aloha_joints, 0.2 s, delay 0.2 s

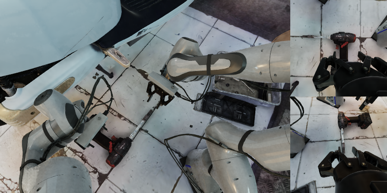R joints -100 35 98 -152 -2 128 64, 337 -180 151, -30 53 -79, 86 51 2, 53. L joints 36 -34 -62 -156 -52 111 -24, 266 112 148, -29 -22 -93, -59 81 -1, 89. Camera 52 -30 963, 38 -14 -92, -35 -94 0
[0.627, -0.597, -1.081, -2.723, -0.903, 1.942, -0.412, 1.00, -1.748, 0.617, 1.709, -2.648, -0.037, 2.239, 1.120, 0.60]

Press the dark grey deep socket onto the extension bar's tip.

[0.601, -0.645, -1.077, -2.729, -0.904, 1.933, -0.445, 1.00, -1.803, 0.582, 1.805, -2.672, -0.035, 2.261, 1.173, 0.60]
